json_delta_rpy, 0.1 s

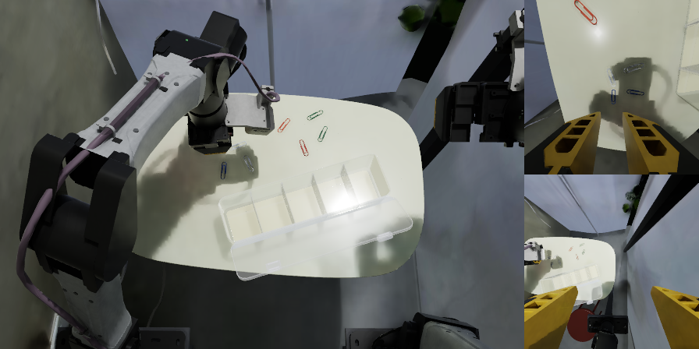R 272 -267 301, 47 2 -88, 1 -100 -2, 94. L 349 87 64, 3 -3 -100, -100 -9 -3, 26. Camera 1 -2 853, 33 1 -94, 0 -100 -1

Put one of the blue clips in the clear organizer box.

{"left": {"position": {"x": 0.7, "y": 0.3, "z": -3.0}, "rotation": {"roll": 0.0, "pitch": 0.2, "yaw": 0.0}, "grip": 0.27}}
